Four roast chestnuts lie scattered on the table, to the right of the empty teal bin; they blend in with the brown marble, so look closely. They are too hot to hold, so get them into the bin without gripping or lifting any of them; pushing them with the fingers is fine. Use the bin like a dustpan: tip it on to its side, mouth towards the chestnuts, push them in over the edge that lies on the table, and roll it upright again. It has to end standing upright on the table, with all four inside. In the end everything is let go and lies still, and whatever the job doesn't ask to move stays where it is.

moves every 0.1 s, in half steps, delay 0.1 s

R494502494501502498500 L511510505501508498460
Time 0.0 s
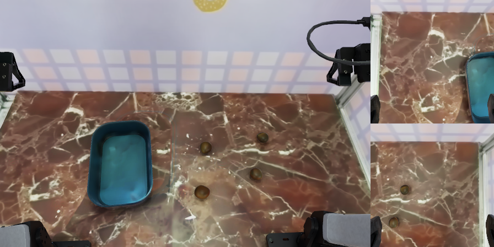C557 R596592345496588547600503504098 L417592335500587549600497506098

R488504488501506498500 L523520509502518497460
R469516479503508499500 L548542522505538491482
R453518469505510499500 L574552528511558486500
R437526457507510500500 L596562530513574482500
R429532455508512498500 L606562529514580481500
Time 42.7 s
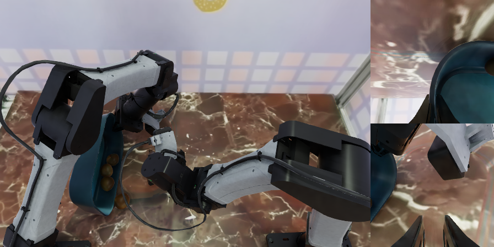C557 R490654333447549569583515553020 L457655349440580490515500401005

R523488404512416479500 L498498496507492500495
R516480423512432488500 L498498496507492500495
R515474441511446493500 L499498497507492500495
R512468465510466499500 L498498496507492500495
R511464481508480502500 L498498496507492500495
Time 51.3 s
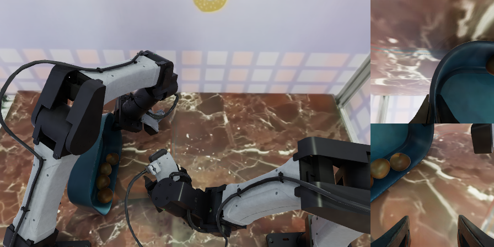C557 R492654322436551558570507571045 L456654350439578492515501401005

R536476463505396496500 L506500494505490496495
R523470465506414501500 L506500494505490496495
R516466470508428507500 L504500493505490496495
R510464476508450507500 L506500494505490496495
R507460485508466507500 L506500494505490496495
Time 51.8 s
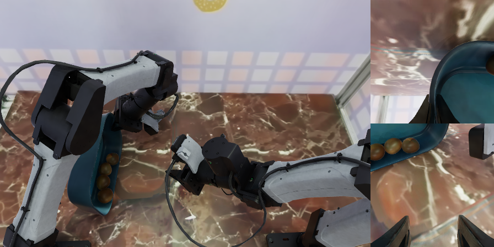C557 R502653326423555532540504591045 L456654350439579492515501401005

R497470482506476509500 L506500494505490496495
R491484480505480508500 L506500494505490496495
R489488479503482507500 L506500494505490496495
R492492479501484505500 L506500494505490496495
R491492480501484505500 L504500493505490496495
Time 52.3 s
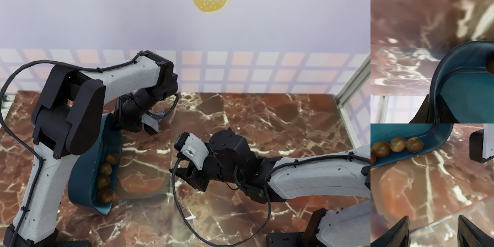C557 R502652326421555529536502593045 L457654350439579492515501401005

R493492481500486504500 L506500494505490496495
R493492481500486504500 L504500493505490496495
R493490481499486506500 L504500493505490496495
R493490481499486506500 L504500493505490496495
R491492480500486504500 L506500494505490496495
R492492479501486505500 L504500493505490496495
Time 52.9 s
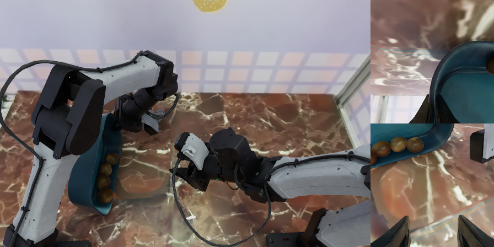C557 R502652326421554529536502593045 L457654350439579492515501401005

R491492480501486505500 L504500493505490496495
R492492479500486504500 L504500493505490496495
R492492479500486504500 L506500494505490496495
R491490480500486504500 L504500493505490496495
R491490480500486504500 L504500493505490496495
R491490480501486505500 L504500493505490496495
R491490480501486505500 L504500493505490496495
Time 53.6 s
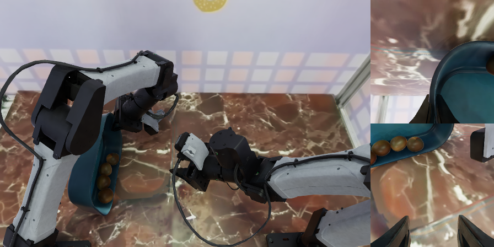C557 R502652326421555529536502593045 L457654350439579492515501401005

R491490480501486505500 L506500494505490496495
R491490480501488505500 L506500494505490496495
R491490480501488505500 L506500494505490496495
R491490480501488505500 L506500494505492496495
R493490481501488505500 L506500494505492496495
R493490481501488505500 L504500493505490496495
R494492482500488504500 L504500493505492496495
R493490484500488504500 L504500493505492496495
R492490483500488504500 L504500493505492496495
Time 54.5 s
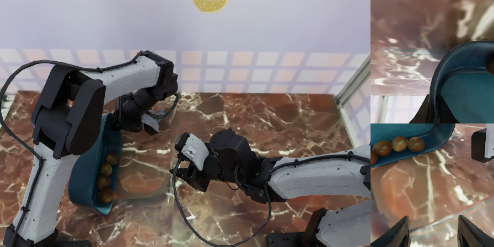C557 R502652325421554528535502594045 L457654350439579492515501401005

R492490483500490504500 L504500493505492496495
R493490484501490505500 L504500493505492496495
R492490486501490505500 L504500493505492496495
R494490487500490504500 L506488494506492494495
R493492484500490504500 L505474496505490491495
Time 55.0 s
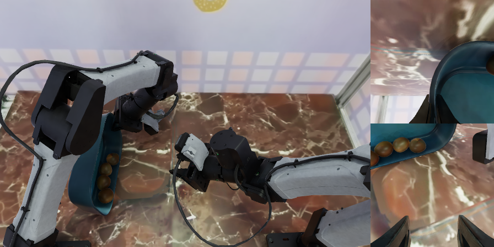C557 R502652325420554528534502594045 L457654350439579492515501401005

R493492484500490504500 L507464497505490480495
R493492484500490504500 L512452500507492469495
R493492484501490503500 L514446504508494456495
R493492484501490503500 L508440507511498448495
R494492487500490504500 L503438507510500441495
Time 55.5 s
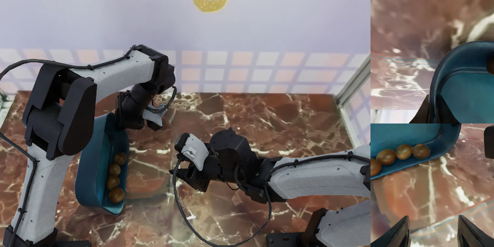C557 R502652325420554528534502594045 L460653350457590490521499402005

R494492487500490504500 L501440505508502437495
R493492484500490504500 L504448500505504433495
R494492487501490503500 L507458497504506432495
R494492487501490503500 L510464492505508430495
R494492487501490503500 L514466492505508430495
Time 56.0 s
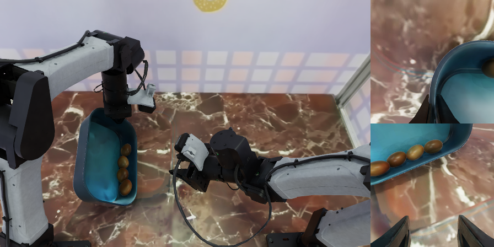C557 R502652325420554527534502594045 L460651354501600493524493403005

R494492487500492504500 L517468492506508429495
R494492487500492504500 L520470494508506425495
R494492487500492504500 L520474494508506425495
R494492487500492504500 L523476493510506426495
R495492485500492504500 L526484492509506431495
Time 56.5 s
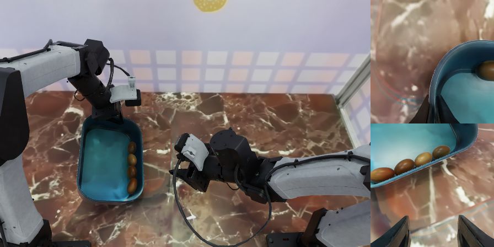C557 R502652325420554527534502594045 L461656356545589496521485403005

R494492487500492504500 L524496491508506437495
R494492487500492504500 L521500489506504448495
R494492487500492504500 L517508492504504455495
R494492487500492504500 L512506488501502468495
R494492487500492504500 L508502491501502479495
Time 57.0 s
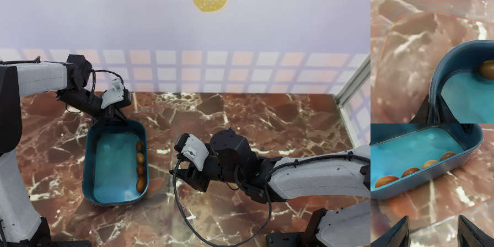C557 R502652325420554527534502594045 L464659356570571500516484403005

R496494488501492503500 L502498489499502490495
R496494491501494503500 L499496490
R497494493 L498494492
R498494496 L498496492
R499494497 L498496492
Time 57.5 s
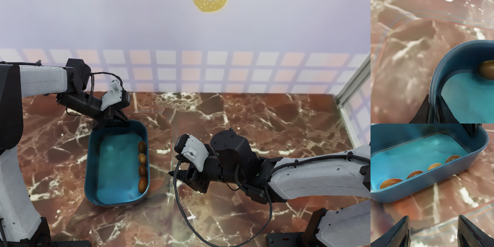C557 R501652324419553525532503595045 L465660356574567500514484402005

R499494497 L498494492
R499494497 L496494491
R498492499 L496496491
R498492499 L498496492
R498492499 L498494492
R498492499 L496494491
R498492499 L496494491
R497492498 L498496492
R497492498 L498496492
R498492499 L496496491
R498492499 L496496491
R498492499 L496496491
R498492499 L496496491
R500492500 L498494492
R498492499 L497496493
R498492499 L499496495
R500492500 L499496495
R499492502 L499496495
R498492499 L499496495
R498492499 L499496495
R498492499 L499496495500500500537
R500492500 L498498496500500500537
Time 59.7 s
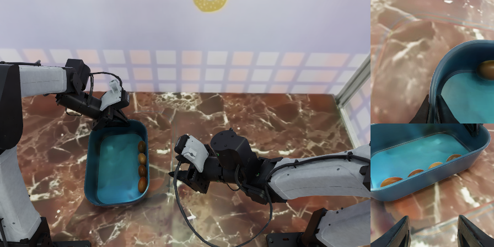C557 R501652324419553525531503595045 L465660356575566499513483402019

R500492500 L497496501502500501522
R499492502 L496496502
R498492499 L496496502
R498492499 L496496502
R498492499 L494482506
R499492502 L491470506
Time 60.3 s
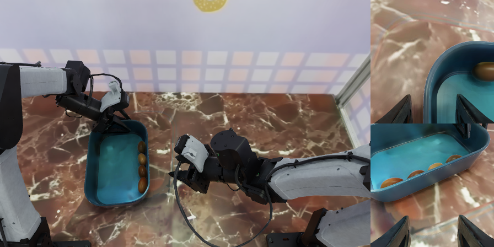C557 R501652324419553525531503595045 L465660354576565498513481403041

R499492502 L486432515505500503500
R500492500 L483394527511500502500
R498492499 L476366520521500501500
R498492499 L469356500525500501500
R500492500 L472384488524502503500
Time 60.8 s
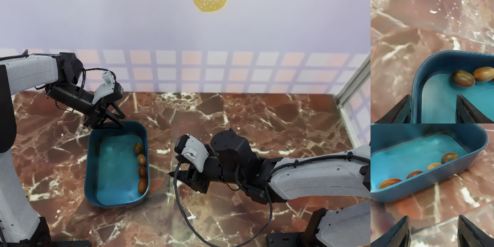C557 R501652324419553525531503595045 L461645350576564493514473405041

R499492502 L479412492524502503500
R499492502 L487448502520502502500
R498492499 L492466509515502502500
R498492499 L495474511512502503500
R498492499 L497476512512502503500
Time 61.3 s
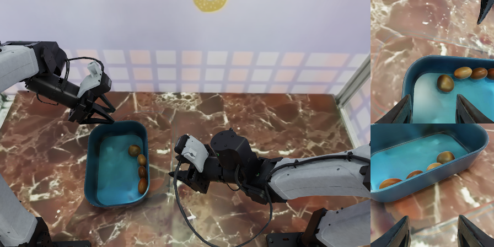C557 R501652324419553525531503595045 L459637348576564496514478403041

R499492502 L496476514512500503500
R499492502 L496476514512500503500
R500492500 L496476514512500503500
R498492499 L496476514512500503500
R498492499 L496476514512500503500
R498492499 L496476514512500503500
R499492502 L496476514512500503500
R499492502 L499478513512500503500
R499494502 L498482511510500503500
